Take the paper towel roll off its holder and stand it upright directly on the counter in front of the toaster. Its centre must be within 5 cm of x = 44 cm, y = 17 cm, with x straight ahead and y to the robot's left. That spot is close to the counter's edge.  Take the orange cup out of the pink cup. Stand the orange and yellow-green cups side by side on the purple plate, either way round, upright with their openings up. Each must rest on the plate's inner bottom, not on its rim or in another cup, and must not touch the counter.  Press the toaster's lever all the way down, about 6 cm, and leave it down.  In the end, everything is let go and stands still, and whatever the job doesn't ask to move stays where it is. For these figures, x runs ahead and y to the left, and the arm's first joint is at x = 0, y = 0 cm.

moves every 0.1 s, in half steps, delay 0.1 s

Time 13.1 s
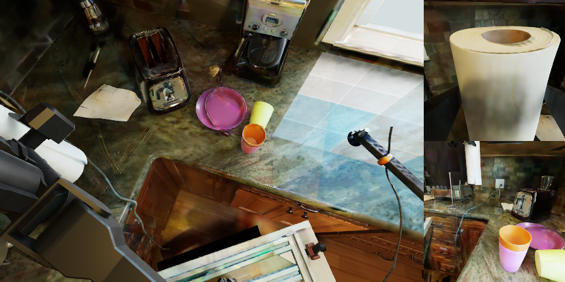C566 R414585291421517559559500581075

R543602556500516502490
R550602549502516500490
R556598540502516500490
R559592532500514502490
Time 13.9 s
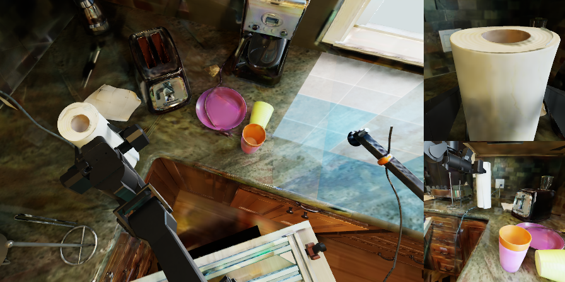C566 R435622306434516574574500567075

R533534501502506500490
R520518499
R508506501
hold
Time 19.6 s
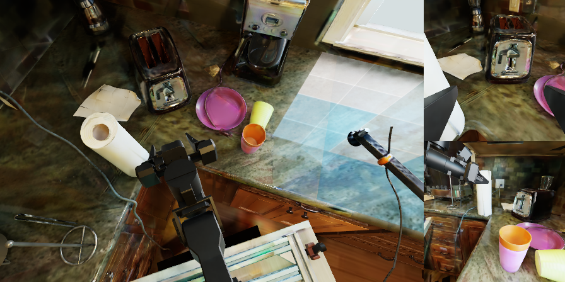C566 R477635309464534587592500538086

hold
hold
hold
R501498506
R500494526498502500500
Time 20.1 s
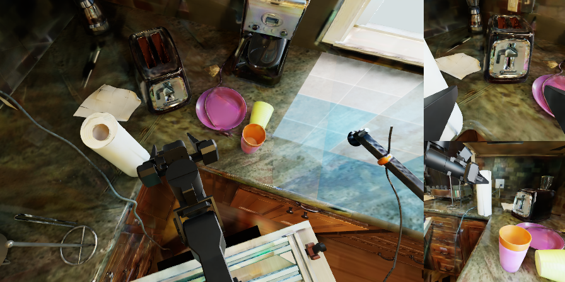C566 R477635309464534587592500538086

R498492553496506499500
R495492578496508499500
R496498598496508499500
R500508613496508499500
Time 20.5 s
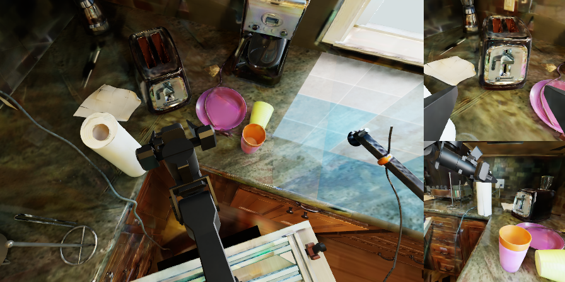C566 R476634321467536587594500535086

R504518623496510499500
R508528622496510499500
R513538617496510499500
R515544607495508497500
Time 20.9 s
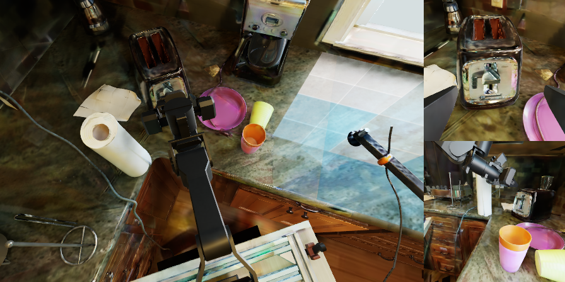C566 R478639345473539588596500529086

R515544589496506499500
R511538565496506499500
R510526539
R504510516
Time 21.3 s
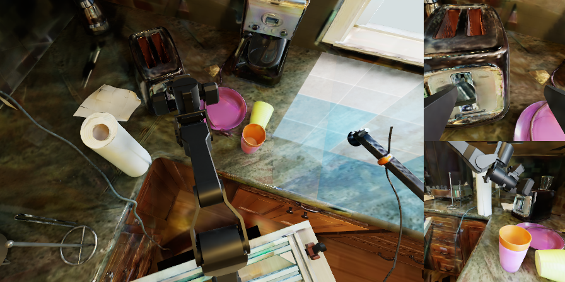C566 R481647361478542588597499525086

R503502506
hold
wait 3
R497510505
R491520509
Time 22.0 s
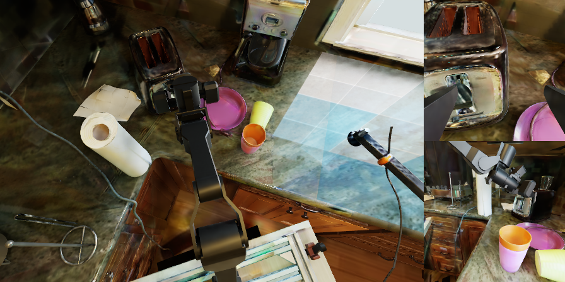C566 R481648362478543588597499524086

R492526511
R492526513
R493520509
R497520507
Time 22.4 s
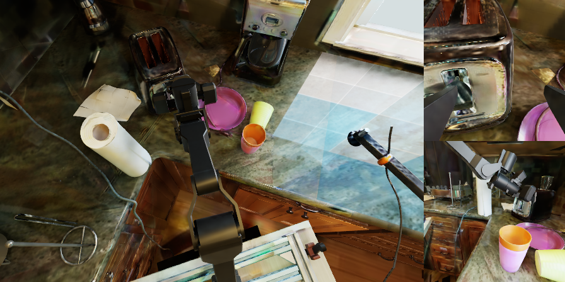C566 R479653364478543588597499524086

R498528502
R500532500
R502530500
R502528500
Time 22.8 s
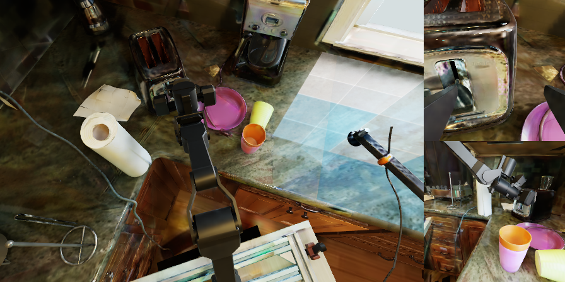C566 R479657365478542588597499524086

R500524498
R500522498
R500522498
R500522498
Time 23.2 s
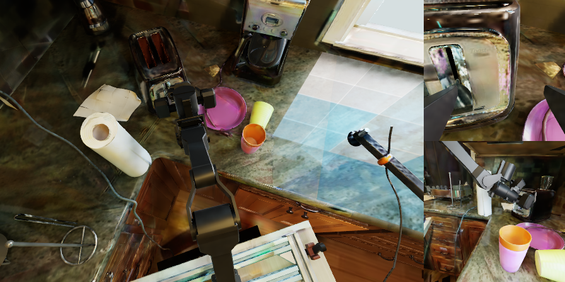C566 R479661365478542588597499524086

R500520498
R502516500
R500514498
R500512498
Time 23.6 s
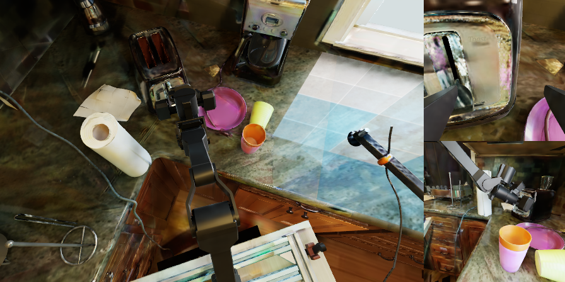C566 R479663365478542588597499525086

R500514498
R502516500
R502516500
R500516498
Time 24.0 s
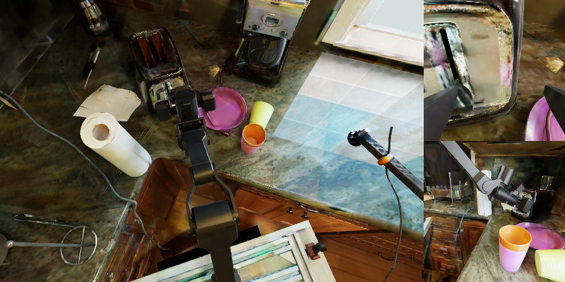C566 R479665365478542588597499525086

R500514498
R502514500
R502514500
R502516498
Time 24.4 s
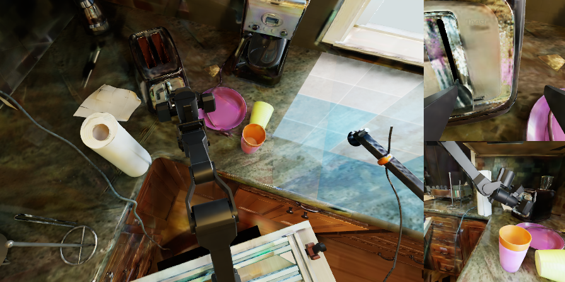C566 R479667365478542588597499525086

R500516498
R502516500
R502514498
R502512498
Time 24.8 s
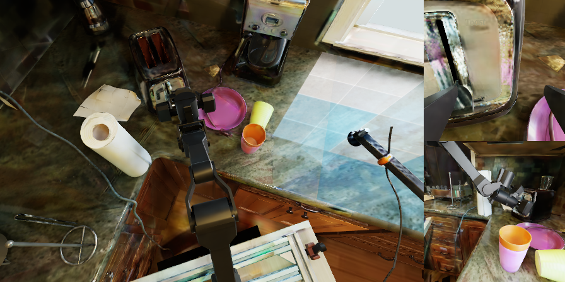C566 R479667365478541589597500524086

R502512498
R502512498
R502512498
R502512498
R502512498
R500512498
R502512498
R502512498
R502514498
R500512498
R502512498
R502514498
R505504491
R506494485
R508488483
R508482485
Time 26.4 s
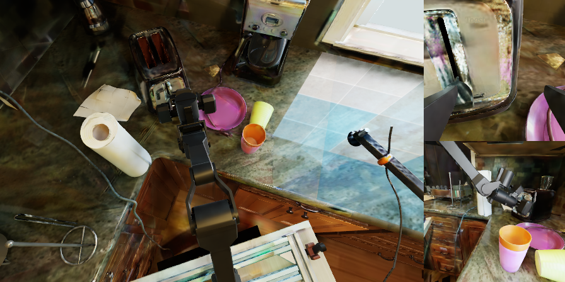C566 R479667363478542588597500524086

R508474485
R506476487
R508480485
R508478483
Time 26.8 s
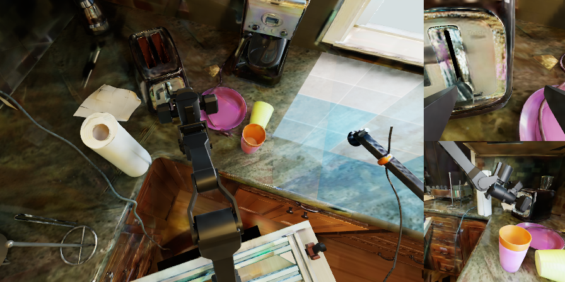C566 R481662361479543588597499524086

R507478481
R508476483
R506482487
R505492493
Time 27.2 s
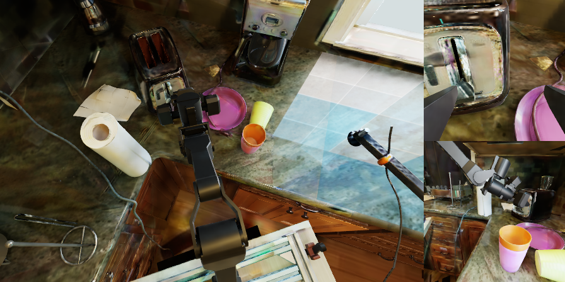C566 R482658357479543588597499524086

hold
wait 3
R504502501
R522504509494504501500
R547510515488510502500
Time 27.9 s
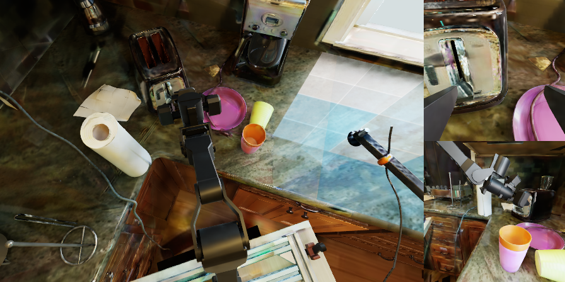C566 R483657357479543588597499524086

R570514522482516503500
R588518524476518503500
R606518521472522504500
R619518513471524506500
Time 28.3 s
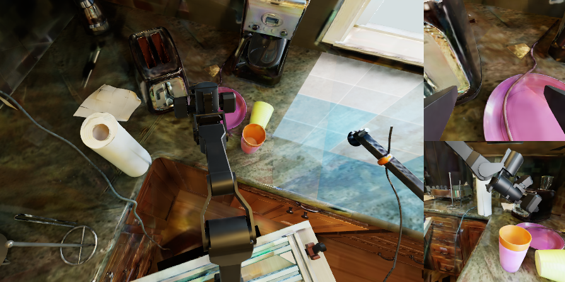C566 R498660361487554583599503513086

R626516504471528506500
R626516494469528509500
R625512484469528511500
R620508475471528510500
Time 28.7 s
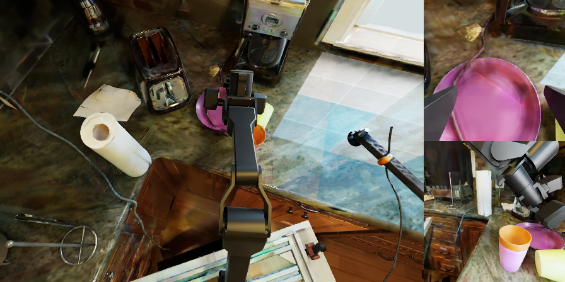C566 R523663361499571571599509493086

R611504468475526512500
R592504466477522511500
R574504467481518509500
R555502474485514506500
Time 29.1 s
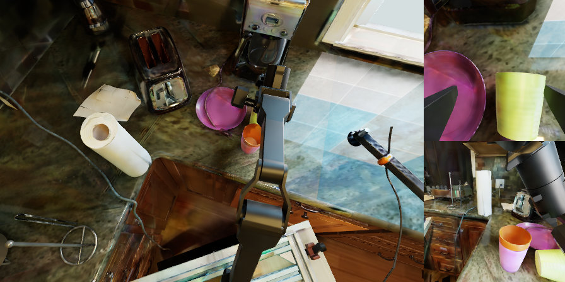C566 R544664355504582557596513474086

R532500483493510505500
R511500492496504503500
hold
hold
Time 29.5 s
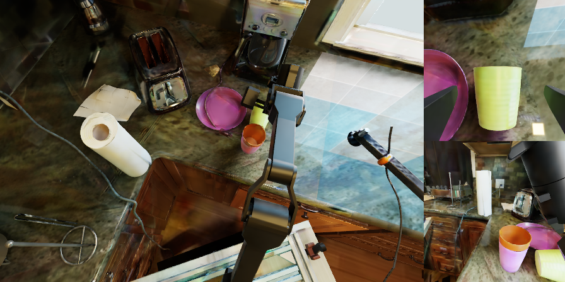C566 R550664351505585553594514468086

hold
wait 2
R500536514
R495604533
R491626534
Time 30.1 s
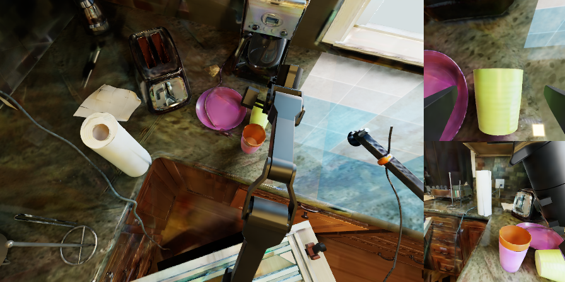C566 R550669354505585553594514468086

R492576517
R501516504
R502494502
hold
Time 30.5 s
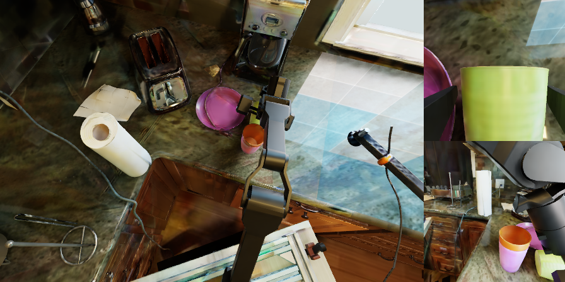C566 R548682357505585552594514468086

hold
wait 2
R500500498500502502495
R500500500500502502495
R500500500500500500492
